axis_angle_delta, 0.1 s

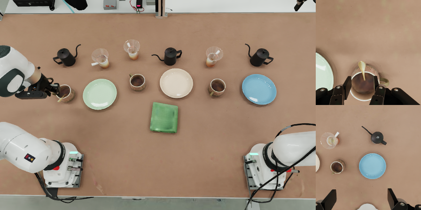R 492 -536 498, -7 1 -100, 1 -100 -1, 89. L 301 572 143, -2 -1 -100, -3 100 -1, 44. Camera -92 12 1041, 35 1 -94, 1 -100 -1

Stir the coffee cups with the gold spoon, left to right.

left position: -1.3 -0.4 -4.5; rotation: 0.07 -0.06 1.00 2.0; gripper: 4.4
